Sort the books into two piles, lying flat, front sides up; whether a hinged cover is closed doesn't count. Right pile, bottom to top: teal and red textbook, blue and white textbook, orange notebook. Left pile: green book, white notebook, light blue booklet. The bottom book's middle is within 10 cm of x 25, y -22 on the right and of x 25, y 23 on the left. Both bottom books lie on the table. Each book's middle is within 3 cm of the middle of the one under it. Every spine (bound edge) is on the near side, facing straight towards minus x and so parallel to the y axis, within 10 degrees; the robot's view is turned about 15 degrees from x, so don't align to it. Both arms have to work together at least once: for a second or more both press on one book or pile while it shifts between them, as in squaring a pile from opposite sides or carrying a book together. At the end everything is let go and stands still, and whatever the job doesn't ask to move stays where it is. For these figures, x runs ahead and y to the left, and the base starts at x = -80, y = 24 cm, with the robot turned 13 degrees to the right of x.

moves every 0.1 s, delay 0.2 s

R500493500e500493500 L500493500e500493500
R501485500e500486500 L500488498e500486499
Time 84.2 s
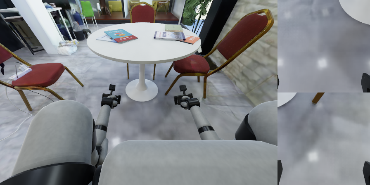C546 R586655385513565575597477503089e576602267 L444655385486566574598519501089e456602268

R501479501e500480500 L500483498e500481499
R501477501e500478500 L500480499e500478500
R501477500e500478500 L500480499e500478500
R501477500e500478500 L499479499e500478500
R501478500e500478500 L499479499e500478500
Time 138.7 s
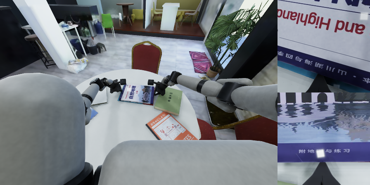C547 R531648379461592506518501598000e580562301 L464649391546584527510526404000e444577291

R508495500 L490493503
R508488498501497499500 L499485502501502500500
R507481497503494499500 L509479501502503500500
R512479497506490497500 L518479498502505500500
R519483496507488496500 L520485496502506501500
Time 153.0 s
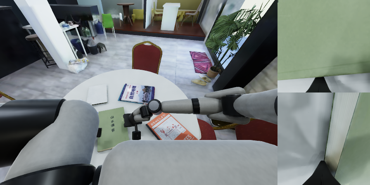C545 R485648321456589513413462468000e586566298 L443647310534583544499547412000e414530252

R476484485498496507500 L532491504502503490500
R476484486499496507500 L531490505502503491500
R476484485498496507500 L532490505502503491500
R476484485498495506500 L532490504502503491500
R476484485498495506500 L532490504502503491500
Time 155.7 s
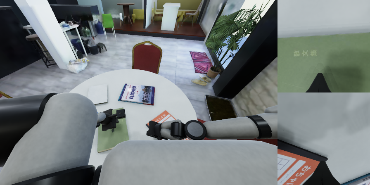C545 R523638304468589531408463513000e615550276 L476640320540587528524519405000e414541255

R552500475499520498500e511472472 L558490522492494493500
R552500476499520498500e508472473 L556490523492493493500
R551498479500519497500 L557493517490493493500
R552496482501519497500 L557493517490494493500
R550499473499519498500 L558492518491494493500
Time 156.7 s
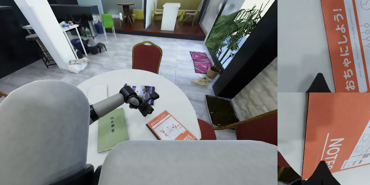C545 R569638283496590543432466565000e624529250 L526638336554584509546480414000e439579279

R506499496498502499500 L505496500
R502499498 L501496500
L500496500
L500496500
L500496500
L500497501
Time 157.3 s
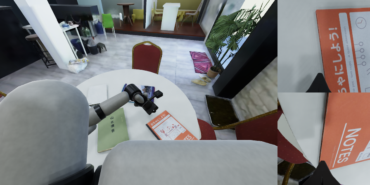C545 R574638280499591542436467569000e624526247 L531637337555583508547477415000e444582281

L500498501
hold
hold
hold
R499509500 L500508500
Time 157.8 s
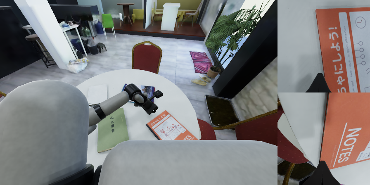C545 R574638280499591542436467569000e624527248 L531637337555583508547476415000e444582281

R499516500 L501515500
R497518499 L501517500
R498512498 L504512497499502498500
R497510500 L506508497
R499509501 L504507498
R498509501 L505507497
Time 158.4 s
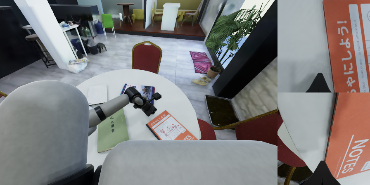C545 R573644280499591541436468570000e624533251 L529644338554584508548477415000e444583281

R498507500 L505506497
R498505500 L505505497
R499505500 L504504497
R500504500 L505503497
R500504500 L504504497
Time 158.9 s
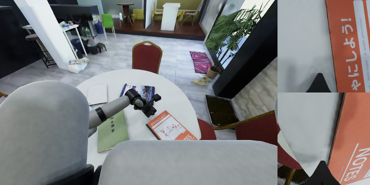C545 R573647280499591541436468570000e624536253 L530646338554584508548477415000e444583281

R499504500 L504504498
R499503501 L504503498
R499502500 L504501497
L504500497
L504500497
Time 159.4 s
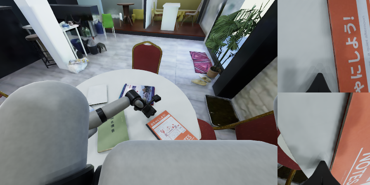C545 R573649280499591540436469570000e624538254 L530648338554584508548477415000e445584281

L504500497
L504500498
L503500499
hold
hold
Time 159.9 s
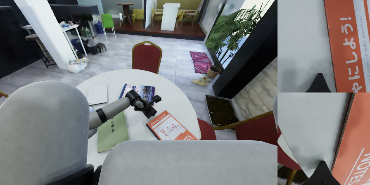C545 R573649280500591541436468570000e624538254 L530648337555583508547477415000e445584280

hold
hold
R499500501 L500500500
L500501500
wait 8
R499498501 L500498499
R499496501 L500495499
R497496503 L501496498
R497498504 L502499497
R497499506 L504499495
R496499507 L504500493
R494499509502500501500 L506499491
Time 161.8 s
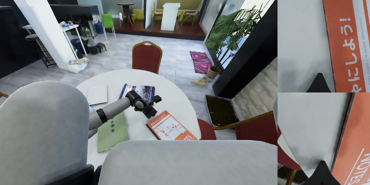C545 R573649280500591540436469570000e624538254 L531648337555583508547477415000e445584280

R492498512503500501500 L506499490498500499500
R489498515503499502500 L507500489497501499500
R488497516504498502500 L507500489
R500500500500500500500 L500500500500500500500 B500500500
R500500500500500500500 L500500500
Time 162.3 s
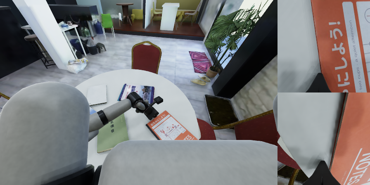C547 R568651278501591540438469572000e620541251 L530650332556582506546475415000e441587278

R502501499
R502500498
R501499499
hold
hold
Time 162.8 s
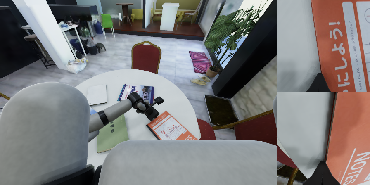C547 R568651279501591541438468572000e620541251 L530650331556582506546475415000e442588278

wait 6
R500499499 L499500499500500501500
R500498499501499501500
hold
R500499499
R497500502 L501500497
R496500504501499501500 L503500495
R495499507 L505500491498501500500
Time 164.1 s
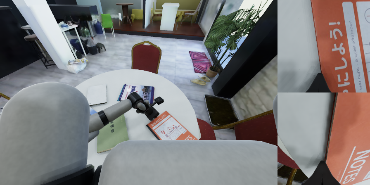C547 R568650278500591542438467571000e620541251 L530650331556582507546476415000e442588278

R494500508502499501500 L507500488497502499500
R491497512503499502500 L510500485496503498500
R489493515504499503500 L513500482496503497500
R489488517505498502500 L514497479495504497500
R488484518505498503500 L516494477494504496500
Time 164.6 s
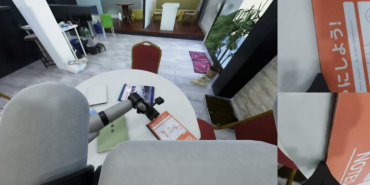C547 R568651279500591542437467571000e620541251 L530650331555583508547477415000e442588277

R488478518505498503500 L516487477494504496500
R489473520506498502500 L516481480495504496500
R489467523507498502500 L515474483495504495500
R489463524508497503500 L514470484496504495500
R490471524509497503500 L514478484496504495500
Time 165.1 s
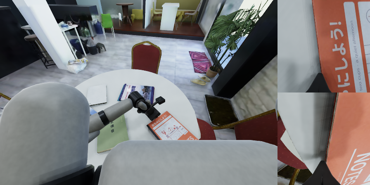C547 R568647276500592539438470572000e620537249 L531647330555584506547476415000e442588278

R490481523508498502500 L515489482495504496500
R488487522508497503500 L513496481495504496500
R488487522507497503500 L514495483495504495500
R488487522508497503500 L514495483495504495500
R489487522508497502500 L514495482495504496500
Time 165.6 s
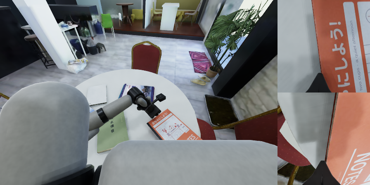C547 R568642277500592539438469572000e619531246 L530641330555584507547476415000e441587278

R488487522508497502500 L514495482495504496500
R488487522507497503500 L515495483495504495500
R488487522507498503500 L515495483495504495500
R489487522508498503500 L515495483495504495500
R486487529508496503500 L509494488495502495500
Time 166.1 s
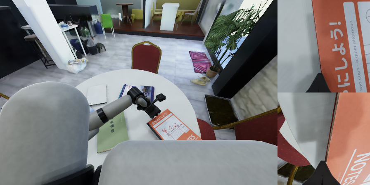C547 R568642277500592539438469572000e619531246 L530641330555584507547476415000e441587278

R482486536507494503500 L504494494495500495500
R478485548507491503500 L495493502495498496500
R475484552506490503500 L491494506495496495500
R478484542507492503500 L498496499495499495500
R477485539506492503500 L499498497495499495500
R475487543505491503500 L497496502495497495500
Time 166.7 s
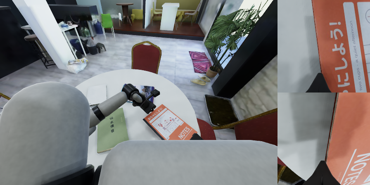C547 R565641288497591540432468566000e619531249 L522640338553584512554477419000e439586278

R473484554507489503500 L492494510496496494500
R472485551506489503500 L493496508495496494500
R471485549505489503500e494504527 L494497507495496494500
R471485548505489503500e492503528 L496495509496496494500
R470484549506489503500 L496496509496496494500
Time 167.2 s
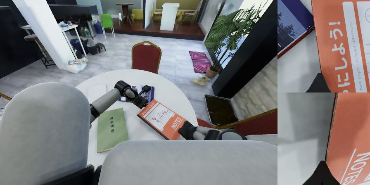C547 R559641305491592539424468557000e619534256 L510640348551584519565477427000e436584277

R469485548506489503500 L496496510497496494500
R468486546505489503500 L497496510497497494500
R468486545504489503500 L499496511497497494500
R467486545504489504500 L499495512497496493500
R467486544504490504500 L501493514498496493500
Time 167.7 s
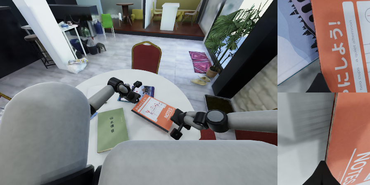C547 R552641323485592537417468545000e615538267 L497640359547584525574477437000e435583278

R466486542504490504500 L502493514498497493500
R464487540503489504500 L503492515499497493500
R463487540503489504500 L504492516499496493500
R462487539503490504500 L504493517499496493500
R461488538502490504500 L505493518500497493500
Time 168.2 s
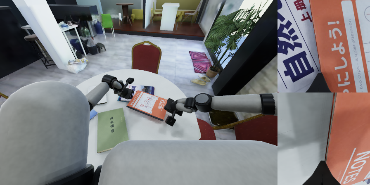C547 R545641342480591536411468533000e610543277 L486641368544584531582476448000e436582280

R460487537502489505500 L505492519500497493500
R459488536502489505500 L505492519500497493500
R457489535502489505500 L506492520501497494500
R455489535502489506500 L505493521501496494500e513500510
R461488521502492506500 L513492513501499494500
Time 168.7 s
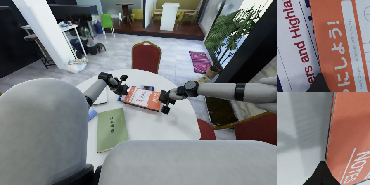C547 R538641359476592532408469522000e601549288 L476642378540584536588476459000e438581284

R462490518502493506500 L515493512501500493500
R461493520501491506500 L514495513501500493500
R458490524502491506500 L512493516501499493500
R460489515502493506500 L516492512501500494500
R462490511502494506500 L519492511502501494500
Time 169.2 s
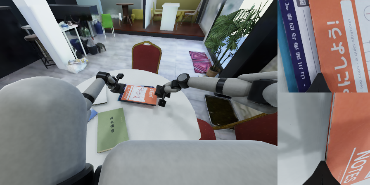C547 R533643372474591531406469513000e592553295 L470644384537585539591475467000e441580287

R464491510501494507500 L521492511502502493500
R464491509501494507500 L521493510501502493500
R464491506501494507500 L521492508501502494500
R465490503501495506500 L523491507502502494500
R465491503501495506500 L523492507502502493500
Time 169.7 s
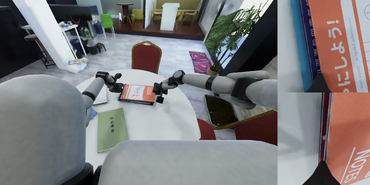C547 R531643377473591530406468510000e585555299 L467645387535585540592476470000e443579289

R465492503501495506500 L523494508502502494500
R465492502501495507500 L524494507502503494500
R466491500501495507500 L525494505502503494500
R467491499501496507500 L525494504501504493500
R468490499501496507500 L526494504501504493500
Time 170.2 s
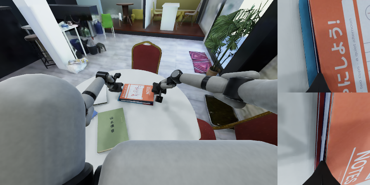C547 R530645380472591530405469508000e581557301 L465646389534584542593477472000e444578290

R468489498501496507500 L526494503501504494500
R468488499501496506500 L526494502501503494500
R468487499501496506500 L526494502501503494500
R468488499501496506500 L526494502501504494500
R469487499501496506500 L526494501501504494500
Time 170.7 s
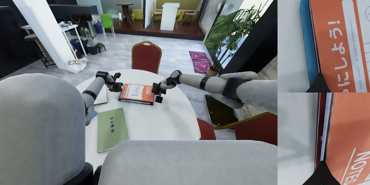C547 R530646379472591530405468507000e580557301 L465646389534584542593476472000e444578291

R469487499501497506500 L526494501501504493500
R469487499501497506500 L527494501501504493500
R481491499501498504500 L516495502501502496500
R492496499500499502500 L505496502501501498500
R500497499500500501500 L498496503501500499500
R508498500500501500500 L491496504
R509496500 L489494505
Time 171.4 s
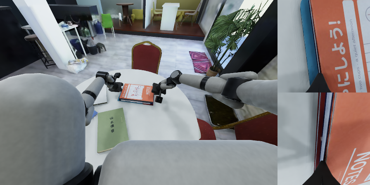C547 R529646379472591530405468507000e581557301 L465646389534584542593476472000e444578291

R508495500 L490493504
R510500499 L486496505
R511502500 L486499507
R511503500 L487500506
R505505500 L495501505
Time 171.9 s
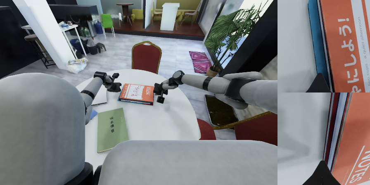C547 R533646379470591530406467508000e583557300 L461647390536584542592475471000e444577291

R501508500 L500501505
R499509500 L503502504
R496507499 L504501504
R493502501 L503500504
R495502502 L502499504
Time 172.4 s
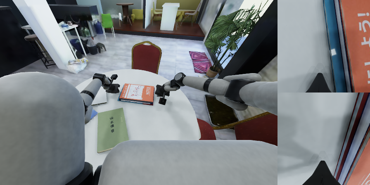C547 R535650378472591529406468508000e582558300 L459650390535584542593475471000e444576292

R497502502 L501499504
R497502501 L501499504
R497502501 L502500503
R497502501 L501501502
R497502500 L501500502
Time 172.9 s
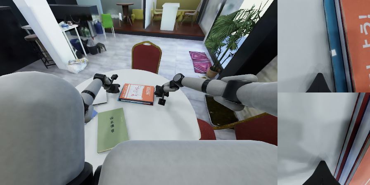C547 R535651378471591530406468508000e581559300 L459650391535583542592475471000e445576293

R497502499 L501500502
R496502499 L501500502
R497502499
R497502499
R496502499
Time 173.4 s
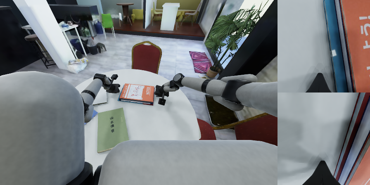C547 R535651379471591530406468507000e581559300 L459650391535583542592475471000e445576293

R497502499
R497502499
R497499499 L501498501
R496496499 L501495501
R496496500 L503496501
R493497501 L505498500
R494499502 L506498501
R494498502 L506499500
R491498502 L506500500
R492499502 L508500500
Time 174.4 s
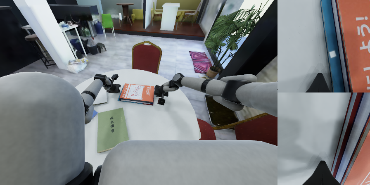C547 R534650378470591529406467507000e581559301 L460650391536583543592476471000e445577292

R490499501500499501500 L511500499
R489499501 L514500499
R485498501501499502500 L517500498499501497500
R482498500 L518500498499502496500
R479496499501498503500 L519500499500502496500
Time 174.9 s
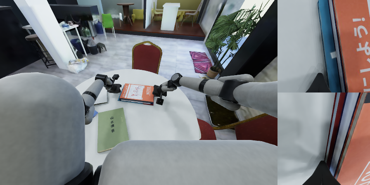C547 R531651379470591529406467507000e579560301 L462650391535583544593476471000e446578292

R500500500500500500500 L500500500500500500500
R500500500 L500500500500500500500 B500500500
R498499500 L503500500
R497499501 L503499500
R498499501 L503499500
R497499501 L503499500
R496499501 L502500500
R496498501 L502500500
R496498500 L502499500
R498499500 L502498500
L500498499
L500498500
hold
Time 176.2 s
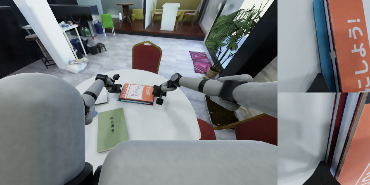C547 R531651379470591529406467507000e579560301 L462650391535583544593476471000e446578292

hold
L501497500
L501497500
hold
hold
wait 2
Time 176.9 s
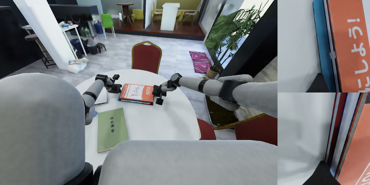C547 R531651379470591529406467507000e579560301 L462650391535583544593476472000e446578292

R495499500500499501500 L505499500
R490498500500499502500 L509498500500501498500
R486495500501499503500 L514498501500502497500
R480492499501498504500 L519498501501503496500
R473488499501497506500 L525495502501504495500
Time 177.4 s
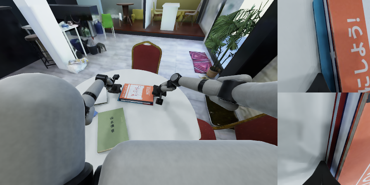C547 R531651379471591530406467507000e579560301 L462650391534583544593476472000e445578291

R467484499501496507500 L530492502501504494500
R467484499501496507500 L530492502501504493500
R461478500502495509500 L535487504502505492500
R454471502503495510500 L541481506502506491500
R456468500502495510500 L541477505502506491500
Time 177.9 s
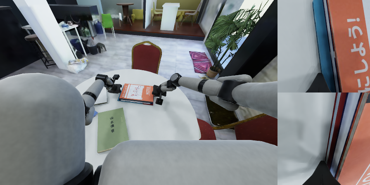C547 R531651379471591530406468507000e579560301 L462650391534583544593477472000e445578291

R458463500502495510500 L541474505502506490500
R459465503503495510500 L542477506503506490500
R458469504503495510500 L541483506503506490500
R457473502502495510500 L541486505502506490500
R457473502502495510500 L540487504502505490500
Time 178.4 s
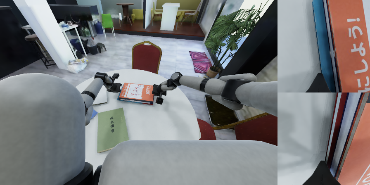C547 R530648379471591529405468506000e581559301 L462647390533584543593477472000e444578291

R457473503502496511500 L540487504502505490500
R457473503502496511500 L540486505502506490500
R457473503503496510500 L540486505502506490500
R457473503503495510500 L540487504502506490500
R457473502502495510500 L540487504502506490500
R462471498502494510500 L545484498502505490500
R467468495502494510500 L549481492502504490500
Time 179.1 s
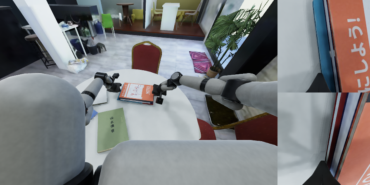C547 R530648378471591529406468507000e582558300 L462647390533584543593477472000e444579289

R475465489502493510500 L555477484502503490500
R480465485502492510500 L558478476501503489500
R475468490502493510500 L553484482501505489500
R475471490503493511500 L552489480500504489500
R476471486503492512500 L552489473500502491500
